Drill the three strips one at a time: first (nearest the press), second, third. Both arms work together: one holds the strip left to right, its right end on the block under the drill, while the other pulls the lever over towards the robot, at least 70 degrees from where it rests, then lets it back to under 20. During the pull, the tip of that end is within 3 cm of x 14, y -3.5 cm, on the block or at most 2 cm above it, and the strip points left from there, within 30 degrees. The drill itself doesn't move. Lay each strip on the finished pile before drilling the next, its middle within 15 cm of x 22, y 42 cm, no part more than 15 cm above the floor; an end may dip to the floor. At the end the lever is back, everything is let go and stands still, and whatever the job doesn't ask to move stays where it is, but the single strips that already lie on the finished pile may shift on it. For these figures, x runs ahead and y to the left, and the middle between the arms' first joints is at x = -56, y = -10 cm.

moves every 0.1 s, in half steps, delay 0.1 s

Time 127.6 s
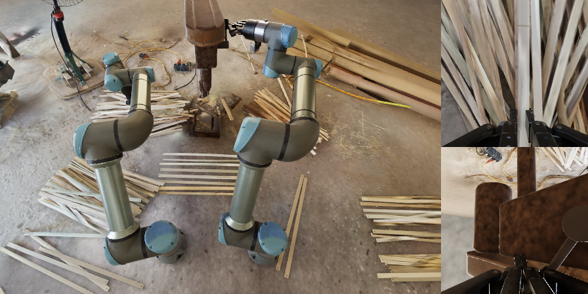C556 R507622498426521564435499424000 L376739480512599500503500600014

L461536512
L490512503
L500504498
L500504498
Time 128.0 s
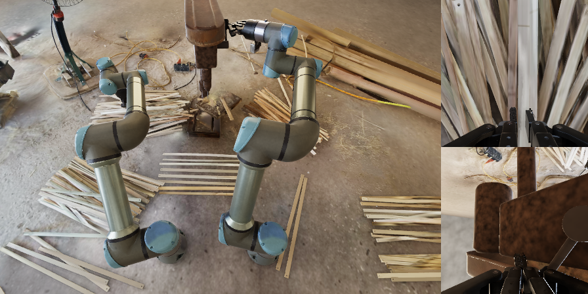C556 R507622498426521564435499424000 L371743481512599500501500600014

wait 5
L500508500
L500516500
L500520500
L500522500
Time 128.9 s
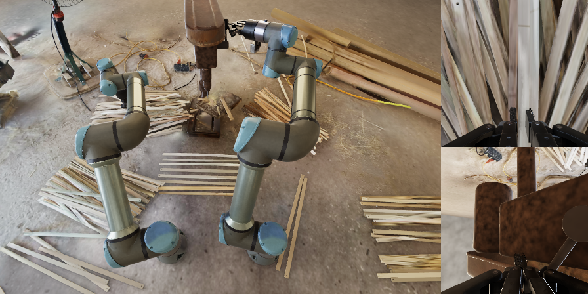C556 R507622498426521564435499424000 L371745481512599500501500600014

L500520500
L500514500
L500510500
L500508500
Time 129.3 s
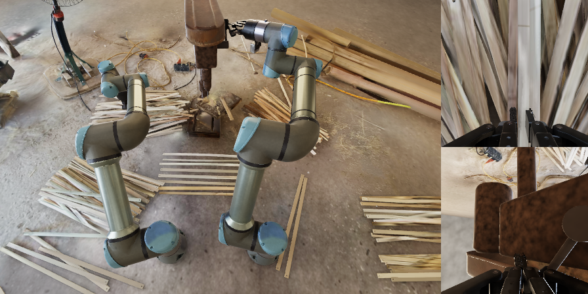C556 R507622498426521564435499424000 L371748481512599500501500600014

L500506500500500500520
L500502500500500500520
L500500500500500500520
L500496500500500500511
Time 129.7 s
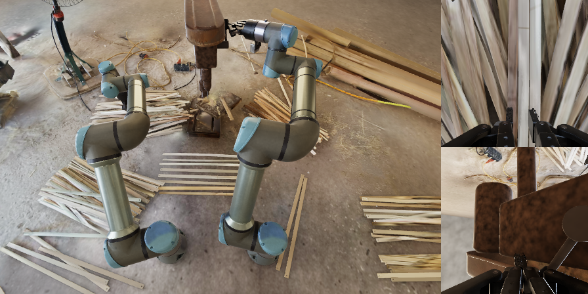C556 R507622498426521564435499424000 L371748481512599500501500600033

L500486500
L500476500
L500466500
L500464500
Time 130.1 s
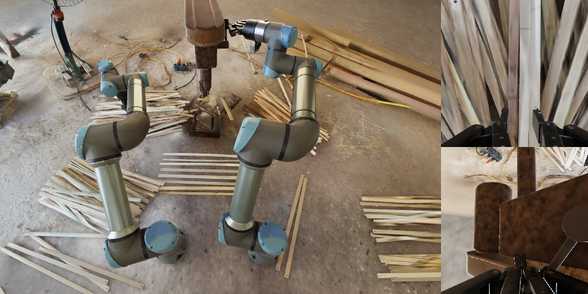C556 R507622498426521564435499424000 L371745481513599500501500600033

L500476500
L500488502
hold
hold
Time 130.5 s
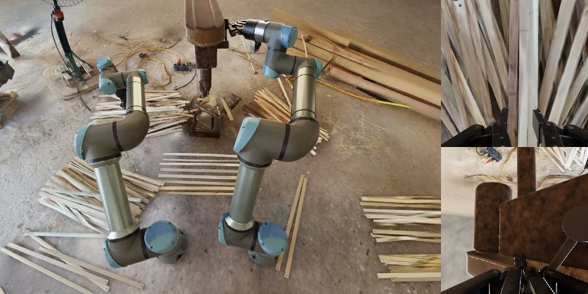C556 R507622498426521564435499424000 L371743481513599500501500600033

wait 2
L508496497
L529490489
L558480477
L587472462498500502500
L607470444498500504500
L620472427499500506500
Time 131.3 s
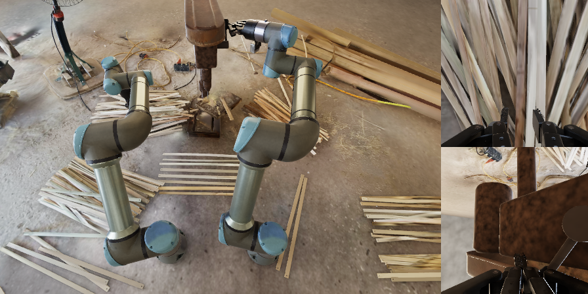C556 R507622498426521564435499424000 L385738475511599499501501600033

L624476408
L621482397501500506500
L611488390
L596496389503500506500
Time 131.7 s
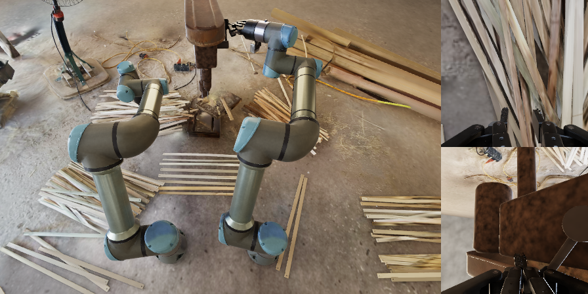C556 R507622498426521564435499424000 L404735460509600499501501600033

L577500399
L559504416
L536504449
L516502476
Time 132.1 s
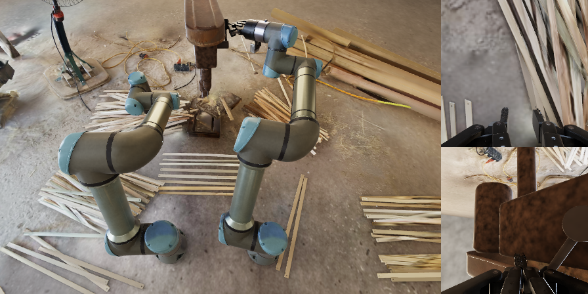C556 R507622498426521564435499424000 L417735443507600500501500600033

L504500496
hold
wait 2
L520508498500502502500
L575526489498502504500
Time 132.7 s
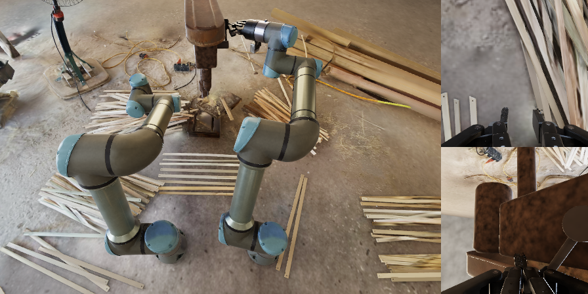C556 R507622498426521564435499424000 L419735441507600500502500600033

L648552473
L706570449499500506500
L728582423499500506500
L722582400501500508500
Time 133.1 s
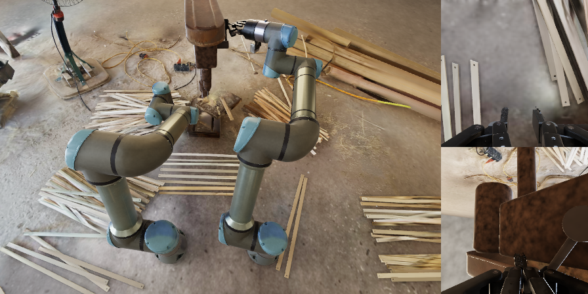C556 R507622498426521564435499424000 L451747433503600499502501600033

L693576388
L647558398502500504500
L590538430
L539516466
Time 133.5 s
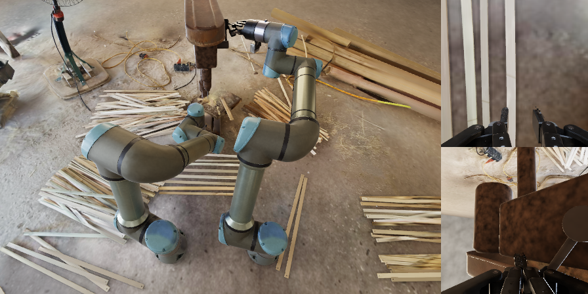C556 R507622498426521564435499424000 L480758415501600500502500600033

L509504491
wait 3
L500512500
L500524500
L500534502
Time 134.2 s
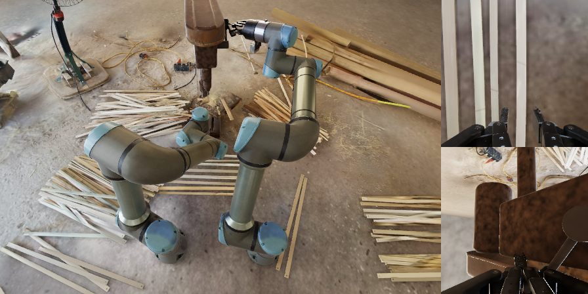C556 R507622498426521564435499424000 L482760414501600500502500600033

L498534500
L498522500
L498516500
L500512500
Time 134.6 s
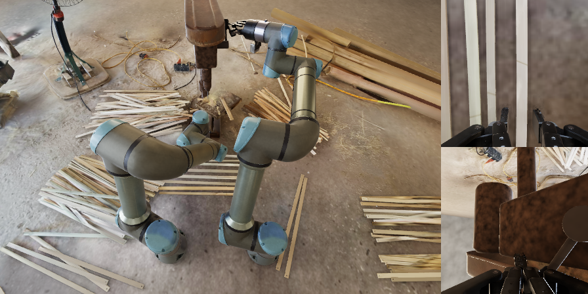C556 R507622498426521564435499424000 L482764414501600500502500600033

L500514500
L498510498
L498508500
L498506500
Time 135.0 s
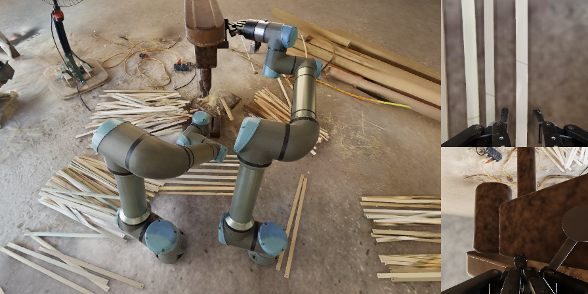C556 R507622498426521564435499424000 L482766415501600500502500600033

L498504500500500502468
L496502500500500502468
L498502498500500502468
L498502498500500500483
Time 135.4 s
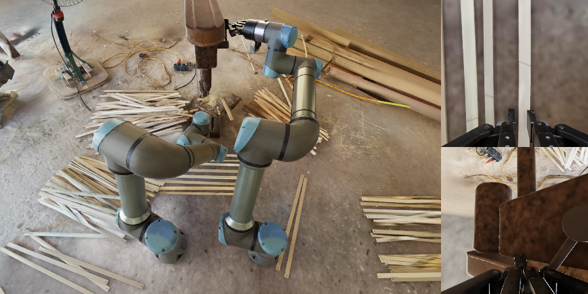C556 R507622498426521564435499424000 L481766415500600500502500600014

L500502498500500500487
L498502498500500500487
L500498498498500500487
L498494498
L500482498
L500472500
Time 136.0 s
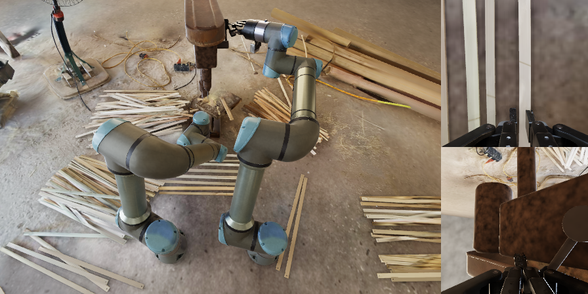C556 R507622498426521564435499424000 L481765414500600499502501600014

L500466502
L500468502
L500468502
L500468500
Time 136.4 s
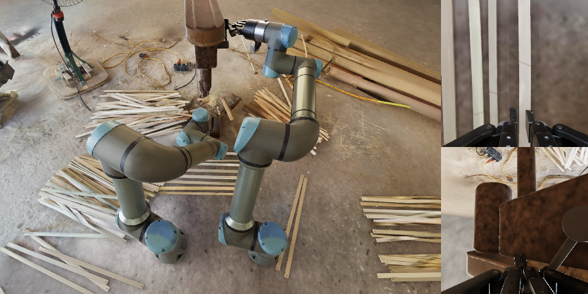C556 R507622498426521564435499424000 L481759414500600499502501600014

L500478500
L500490500
hold
hold
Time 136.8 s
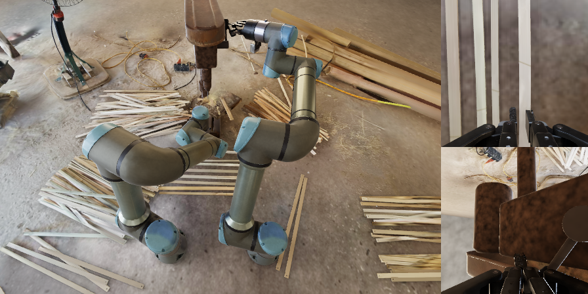C556 R507622498426521564435499424000 L481757414500600500502500600014

L495494510
L479476532502504500490
L452452565500508500490
L420426590500514500490
L389406606500516500490
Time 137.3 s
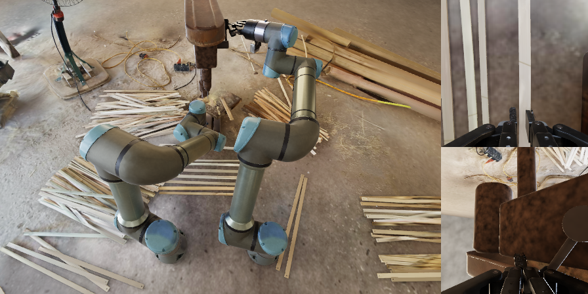C556 R507622498426521564435499424000 L474749424500600500506500600014

L365390605500518500490
L344380596500518500490
L333376581500518500490
L333382561500516500490
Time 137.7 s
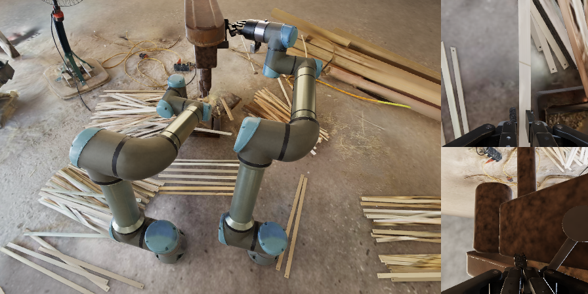C556 R507622498426521564435499424000 L447727442500600500518500598014

L349396540498514500490
L379418521498512500490
L422448509500508500490
L464478503
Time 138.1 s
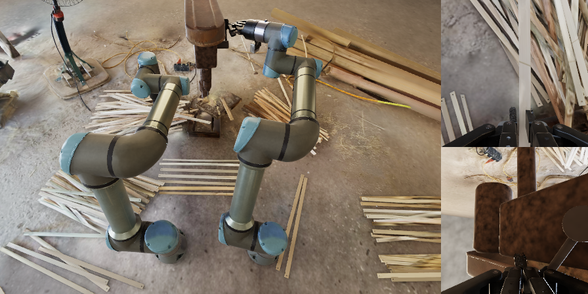C556 R507622498426521564435499424000 L426712447500600500525500597014

L490498501
hold
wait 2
L500502500500484500490
L500502500500470500490
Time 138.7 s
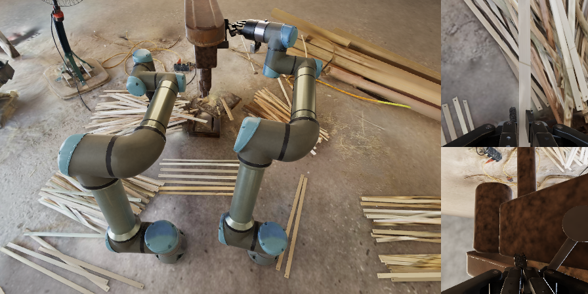C556 R507622498426521564435499424000 L423710447500600500524500597014

L500502500500458500490
L500502500498458500490
L500504500498458500490
L500506500500458500490
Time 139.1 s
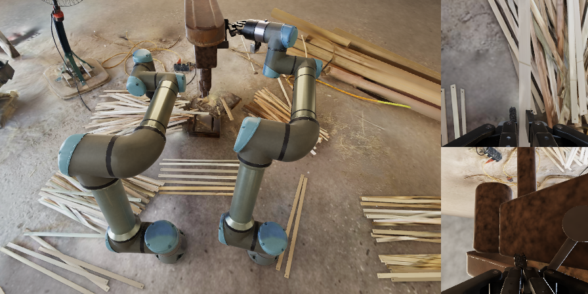C556 R507622498426521564435499424000 L423711447500600500501500600014

L500514500500458500490
L500520498500458500490
R501492492 L500516498500470500490
R501482484 L500514498500482500490
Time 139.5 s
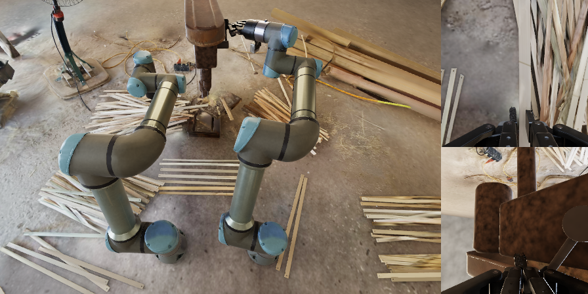C556 R507622498426521564435499424000 L423713447500600500476500597014

R502476476 L500506500500494500490
R502474474
R501478472
R501478470
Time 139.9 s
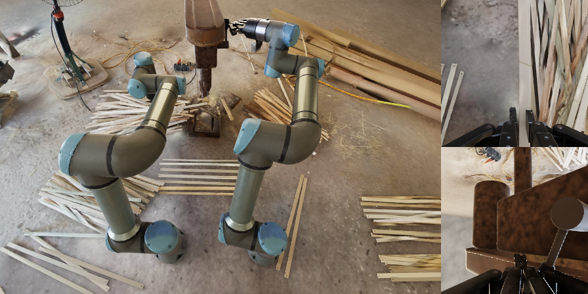C556 R508619494426521564434499424000 L423714447500600500471500596014

R501482468
R501482468
R501486468
R501488466
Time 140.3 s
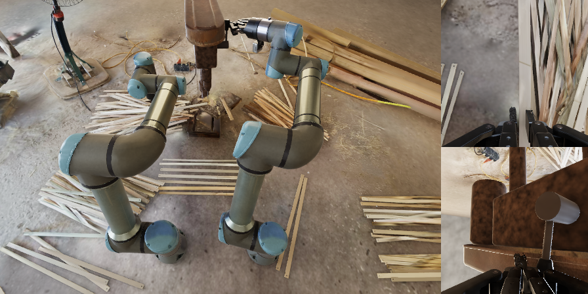C556 R509616489426521564434499425000 L423714447500600500471500596014

R501492466
R501494466
R501496466
R501496464
